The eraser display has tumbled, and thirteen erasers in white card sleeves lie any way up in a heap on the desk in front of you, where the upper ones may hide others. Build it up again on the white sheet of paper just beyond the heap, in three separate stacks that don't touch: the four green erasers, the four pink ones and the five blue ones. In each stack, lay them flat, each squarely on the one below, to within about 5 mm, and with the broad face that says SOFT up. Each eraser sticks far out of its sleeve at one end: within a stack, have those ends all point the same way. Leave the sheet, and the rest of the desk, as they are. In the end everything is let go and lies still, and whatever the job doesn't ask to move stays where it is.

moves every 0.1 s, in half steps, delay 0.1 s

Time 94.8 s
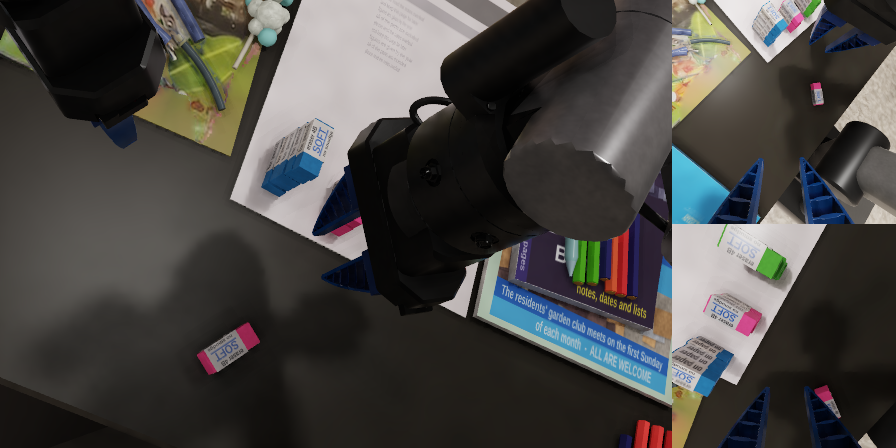C556 R584663300499600500536500407028e638588263 L541636312555583490544461419028e457576276

R452516433500452498500
R470508456498468500500
R490502482500484500500
R497500495e499490506
Re501490506
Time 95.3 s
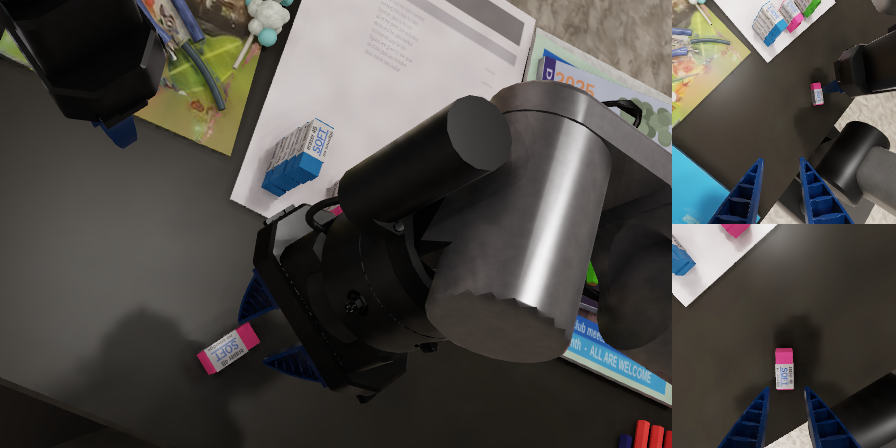C556 R577665290500600499559500419028e635590263 L541636312555583490544461419028e457576276

R503498503
hold
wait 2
R500514502
R498528502
R498542500
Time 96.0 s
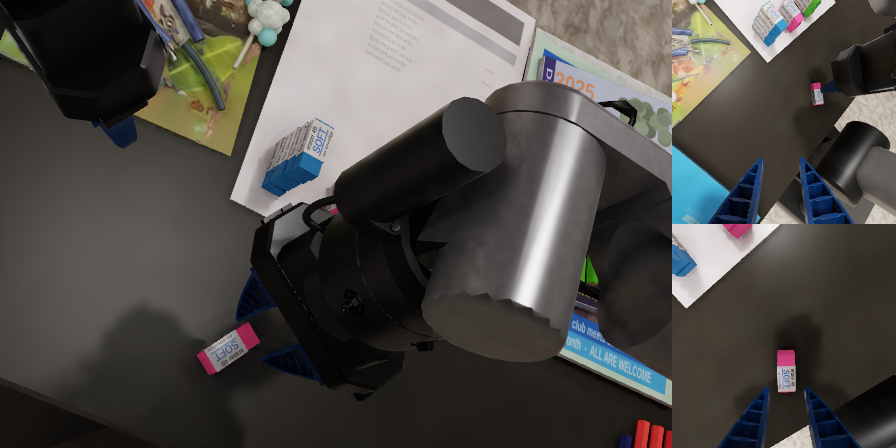C556 R577668291500600500559500419028e635590263 L541636312555583490544461419028e457576276

R500550498
R499540496
R499526496
R498512498
R500508498
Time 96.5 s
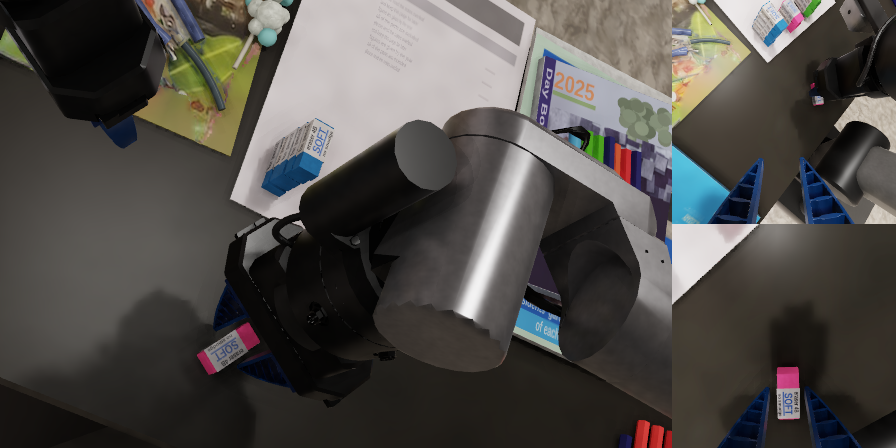C556 R577675290500600500559500419028e633593262 L541636312555583490544461419028e457576276

R500504498498500500483
R500502498498500500483
R498502498500500500490
R498500500500500502494
R498500500500500500494
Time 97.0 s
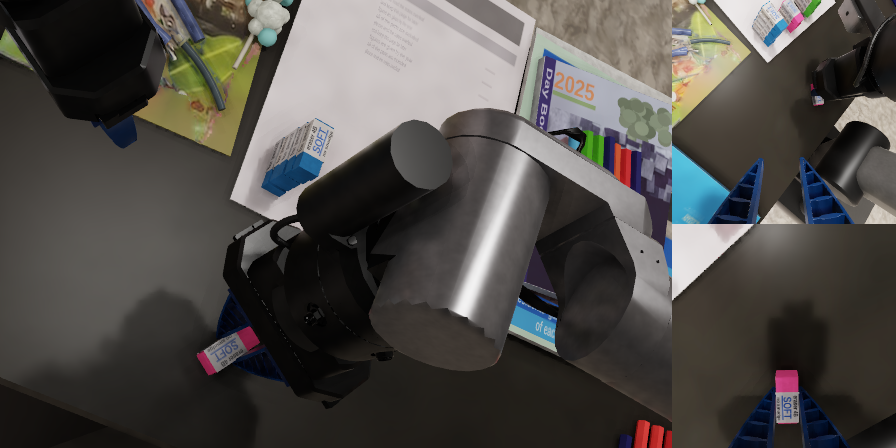C556 R577676290500600499559499419017e633593262 L541636312555583490544461419028e457576276

R500500498500500500494
R500500500500500500504
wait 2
R500488500
R500474500
R504454509500530500500
R510444518500560500500
R517452529500580500500
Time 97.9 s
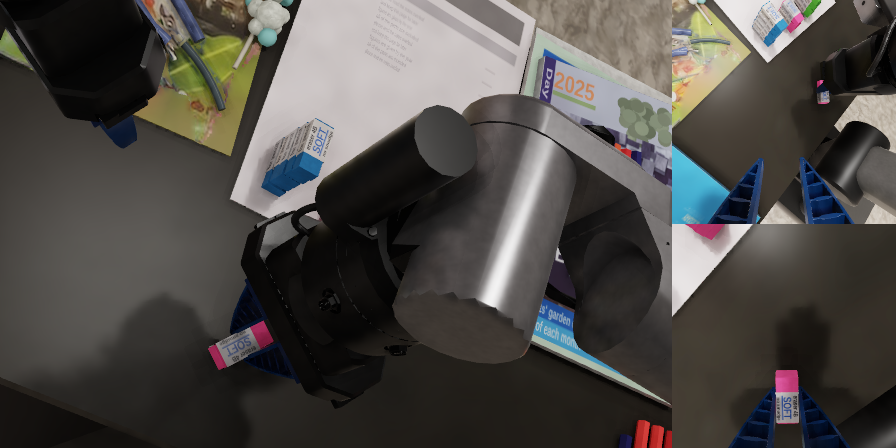C556 R578668291500600499539499408017e635592262 L541636312555583490544461419028e457576276

R520464533502594500500
R526476535502598500500
R527480537500598500500
R532484542500600500500
R533486546500600500500e505492503
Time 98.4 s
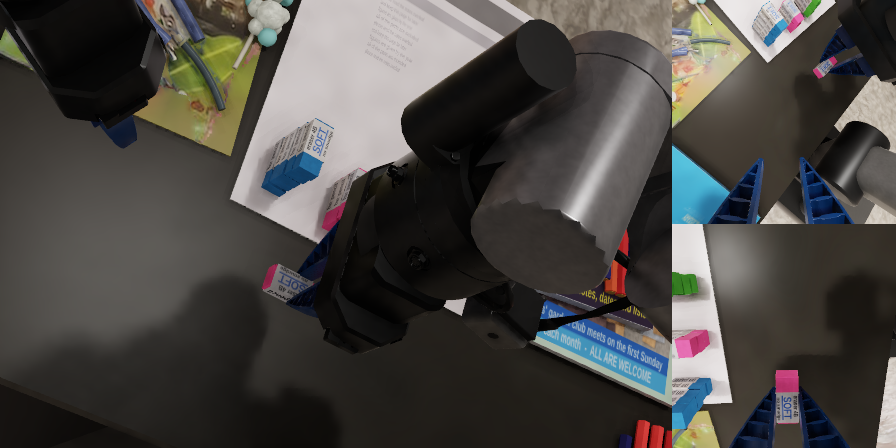C556 R585662301500600500450500413017e636592261 L541636312555583490544461419028e457576276

R535488548500600500500e506486509
R541484554502598500500
R541482556502598500500
R539484555500598500500
R531484548500588500500
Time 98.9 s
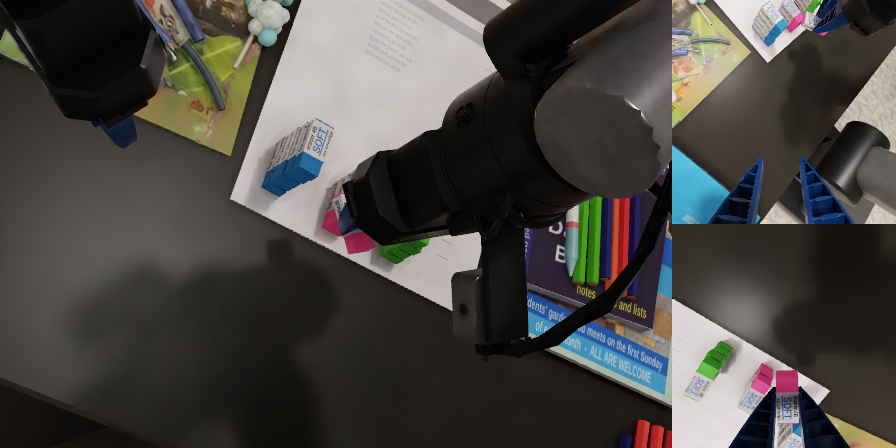C556 R595659314500600500401500490017e636590262 L541636312555583490544461419028e457576276

R528482541500576500500
R516486527500550500500e499482513
R510490516500530500500e502484510
R508494508502514500500
R503498503
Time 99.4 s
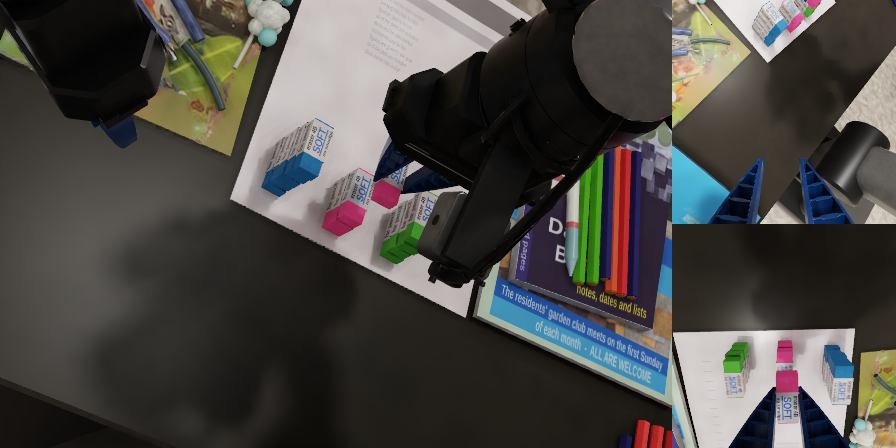C556 R600656320500600500405500532017e634588264 L541636312555583490544461419028e457576276

hold
hold
hold
R500512500
R500526500
R502542498
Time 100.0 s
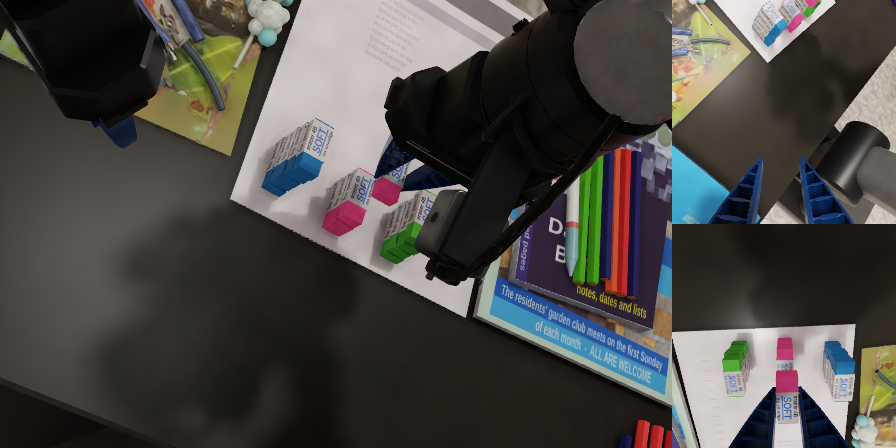C556 R600658321499600501405499532017e634589264 L541636312555583490544461419028e457576276

R501550496502500498500
R501540494
R501526494
R502514498
R500508498
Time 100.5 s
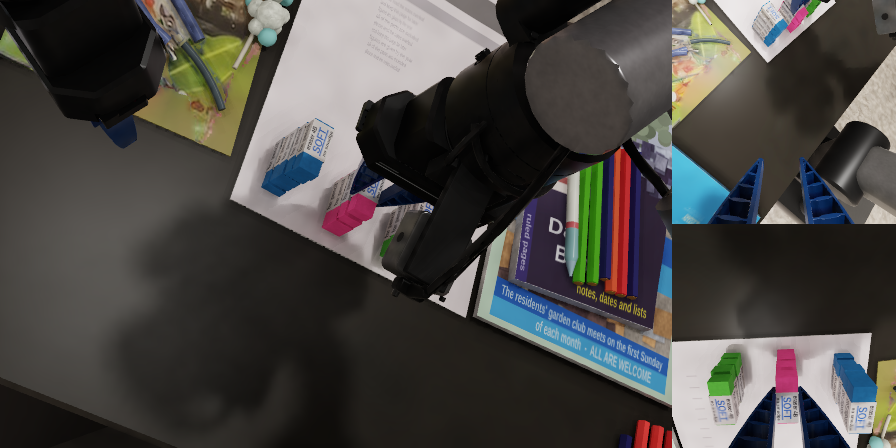C556 R600666320500600502406500533017e633592262 L541636312555583490544461419028e457576276

R500504498498498500514
R500502498500498500513
R500500500500500500508
hold
hold
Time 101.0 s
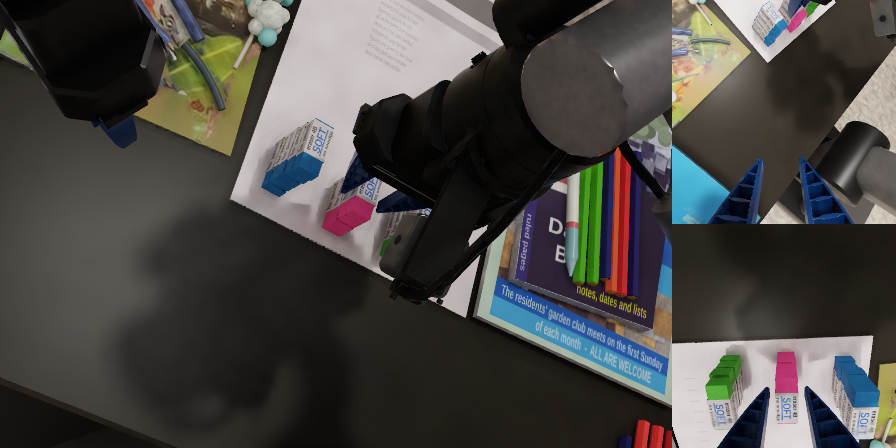C556 R600667320500600501405500532028e633592262 L541636312555583490544461419028e457576276

hold
hold
R498488500
R500474500
R506438499
R514410499
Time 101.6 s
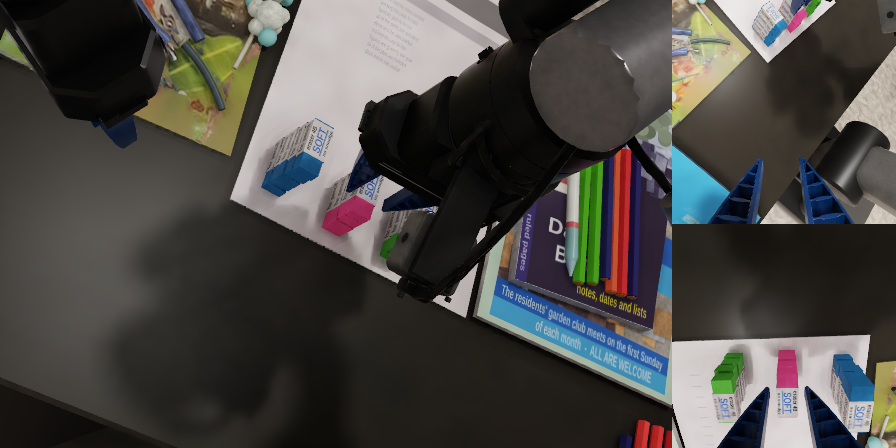C556 R600661319501600500405501532028e635590263 L541636312555583490544461419028e457576276

R522400499
R530404497
R524430499
R515454501
R506480499
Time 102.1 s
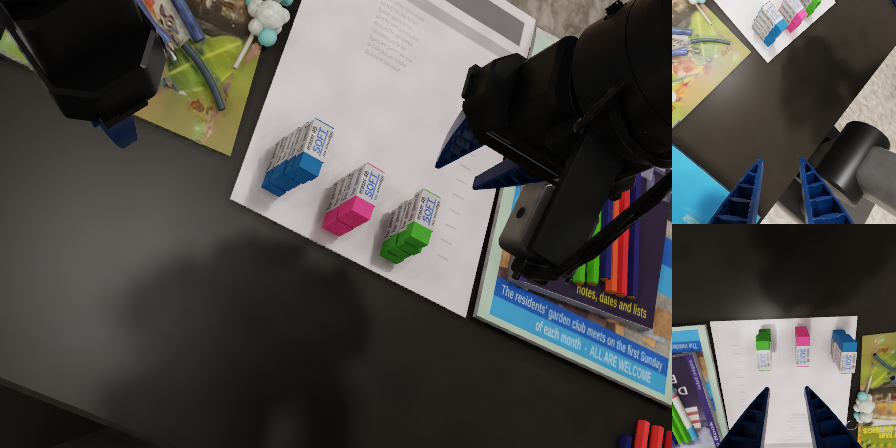C556 R605641318500600501405500532028e640584264 L541636312555583490544461419028e457576276

R502492502
hold
hold
hold
hold
